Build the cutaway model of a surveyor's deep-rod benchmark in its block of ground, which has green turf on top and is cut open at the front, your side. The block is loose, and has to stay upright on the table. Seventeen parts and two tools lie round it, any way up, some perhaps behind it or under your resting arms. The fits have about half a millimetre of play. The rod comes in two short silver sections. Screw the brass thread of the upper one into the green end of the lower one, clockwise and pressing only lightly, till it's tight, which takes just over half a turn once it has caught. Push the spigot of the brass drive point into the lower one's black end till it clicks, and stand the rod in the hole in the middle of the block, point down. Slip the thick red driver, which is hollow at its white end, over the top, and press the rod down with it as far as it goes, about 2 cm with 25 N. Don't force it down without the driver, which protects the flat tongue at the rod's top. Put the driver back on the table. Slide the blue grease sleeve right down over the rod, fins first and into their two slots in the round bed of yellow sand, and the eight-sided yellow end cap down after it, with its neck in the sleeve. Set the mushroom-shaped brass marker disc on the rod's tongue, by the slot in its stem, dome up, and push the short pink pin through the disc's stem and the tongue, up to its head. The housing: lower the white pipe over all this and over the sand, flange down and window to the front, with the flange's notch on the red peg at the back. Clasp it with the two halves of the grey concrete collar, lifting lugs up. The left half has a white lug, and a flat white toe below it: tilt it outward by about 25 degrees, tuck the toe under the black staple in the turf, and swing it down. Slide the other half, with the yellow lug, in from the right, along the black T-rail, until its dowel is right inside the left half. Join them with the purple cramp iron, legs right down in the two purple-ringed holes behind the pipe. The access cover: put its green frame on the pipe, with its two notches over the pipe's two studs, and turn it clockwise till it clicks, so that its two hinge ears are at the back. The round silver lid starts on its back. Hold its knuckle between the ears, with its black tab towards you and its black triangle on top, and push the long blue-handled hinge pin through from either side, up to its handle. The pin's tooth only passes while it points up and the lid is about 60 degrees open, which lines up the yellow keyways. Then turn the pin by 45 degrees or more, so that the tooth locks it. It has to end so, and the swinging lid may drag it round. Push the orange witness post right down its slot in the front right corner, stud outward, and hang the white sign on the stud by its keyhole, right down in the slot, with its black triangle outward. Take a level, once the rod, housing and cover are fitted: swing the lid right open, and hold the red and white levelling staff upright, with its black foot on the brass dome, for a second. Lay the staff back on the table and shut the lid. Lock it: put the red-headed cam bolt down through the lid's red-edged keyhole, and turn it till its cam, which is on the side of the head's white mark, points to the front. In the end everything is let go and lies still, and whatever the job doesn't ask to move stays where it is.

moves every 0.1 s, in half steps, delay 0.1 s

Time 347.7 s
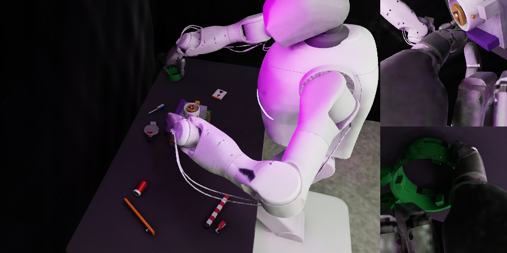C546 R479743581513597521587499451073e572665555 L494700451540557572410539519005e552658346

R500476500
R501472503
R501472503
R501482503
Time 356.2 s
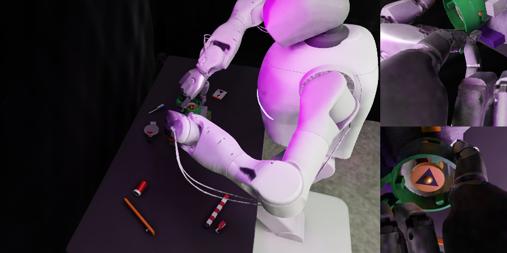C546 R499708479490597522591500541080e562643554 L494697451540557572410538520005e552657346

R501500498500500500508 L500484500
L500486500
L498484499
L498484499
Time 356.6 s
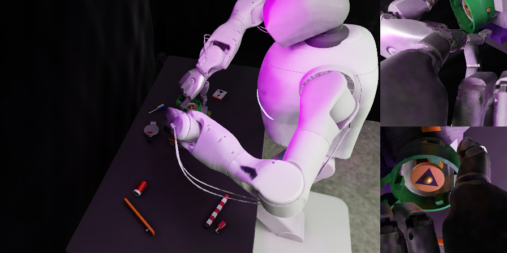C546 R499708478490597522591500541090e562643554 L494693452540557572410538520005e552656346

L501490498
R500494500 L501494498500500500526
R501490498 L500494500500500500526
R501490498e502506501 L500494500500500500513
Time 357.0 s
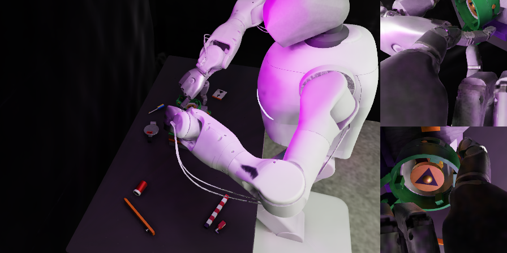C546 R499707478491597522591500541090e562643554 L494692451540557572410538520021e552656345

R501490498e502506501 L500496500
R501492498 L501496498
R501492498 L501496498
R501492498 L498496499
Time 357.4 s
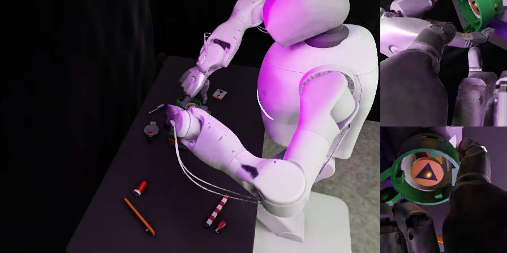C546 R499705478491597522591500540090e562643554 L494691451540557572410538520028e552655345

R501494498
R501494498 L500498500
R501492498 L500496500
R501492498 L500496500
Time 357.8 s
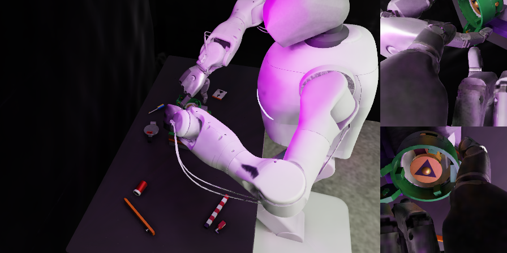C546 R500704478491597522591500540090e562643554 L494690451540557572410538520028e552655345

R501492498 L500496500
R501492498
R501494498 L501496498
R501494498
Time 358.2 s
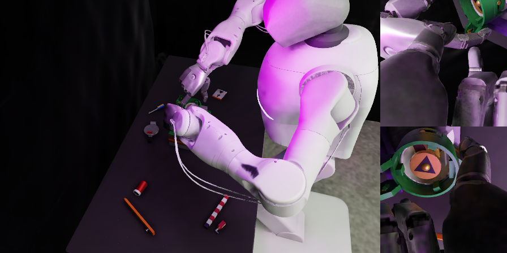C546 R500702477491597522591500540090e562642554 L494689451540557572410538520028e552655345

R501496498
hold
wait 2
L493508502497498501500e496504505
L471530504492496503500e485512516
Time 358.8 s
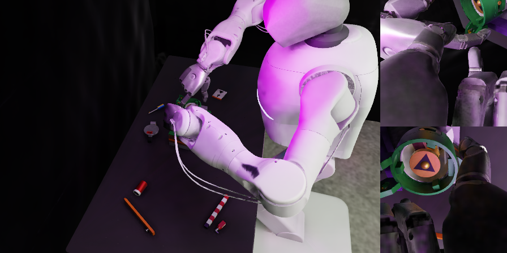C546 R500702477490597522591500540090e562642554 L494689451540557572410538519028e551656346

L445558509488494510500e470524534
L425584516479494516500e458534548
L417604522473496520500e452538565
L415616526468498522500e450538575
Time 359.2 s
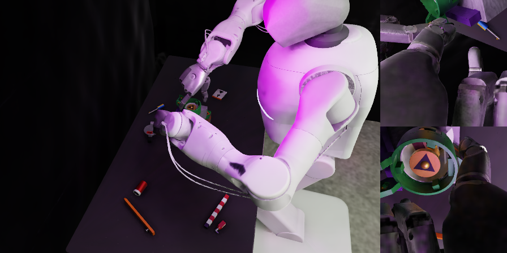C546 R500702477490597522591500540090e562642554 L480704453531570565406532510028e545661354

L421618528463500524500e450536586
L428612531460502526500e457532591
L437598530461504528500e463526591
L446580529464508527500e470520585
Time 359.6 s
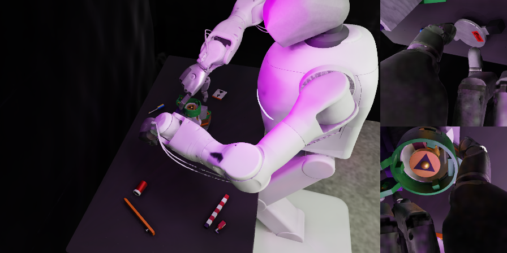C546 R500702477490597522591500540090e562642554 L463729457515590542401515504028e536668371

L456560526467508524500e477514577
L470538523476508519500e486508559
L482520513485504511500e493504536
L493508506494502504500e497502514
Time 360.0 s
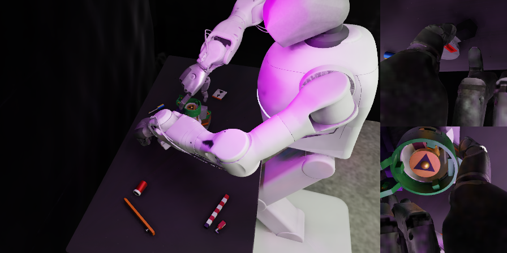C546 R500702477490597522591500540090e562642554 L455740462502598521400501507028e531670385

hold
hold
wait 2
L500508506
L498516512
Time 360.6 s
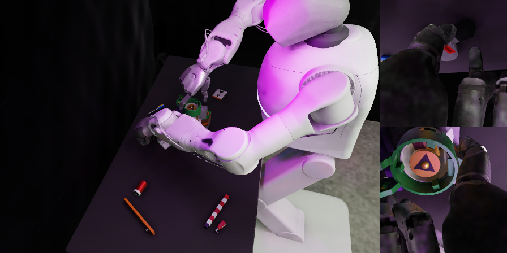C546 R500702477490597522591500540090e562642554 L454741462501598520400500507028e531671387

L499518515
L500518511
L499518508
L498516506
